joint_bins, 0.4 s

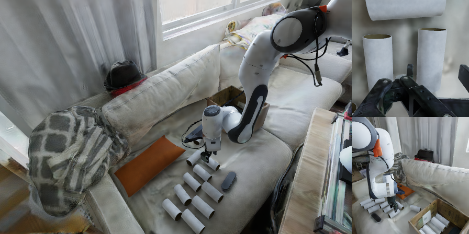R joints -20 82 15 -95 -69 161 -120, 477 43 236, -7 0 -100, -17 -99 1, 65. Camera 275 543 1071, 47 -54 -70, -79 -61 -6

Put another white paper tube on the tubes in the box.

131 150 127 152 131 128 121 190
